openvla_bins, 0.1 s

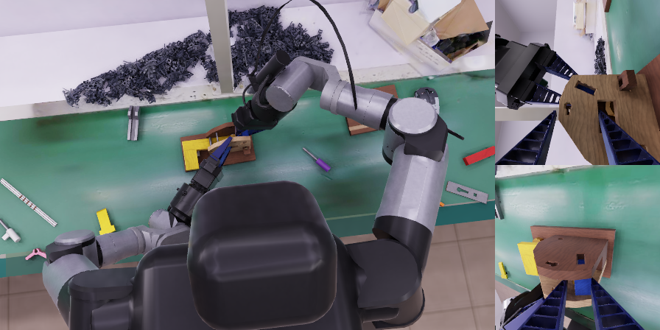R -14 -88 1086, -42 25 87, 89 -5 45, 32. L -47 -60 1081, 59 -80 16, 1 20 98, 58. Camera 1159, 0 -20 -98

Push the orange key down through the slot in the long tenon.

128 128 128 128 128 128 77 128 129 128 127 128 129 142
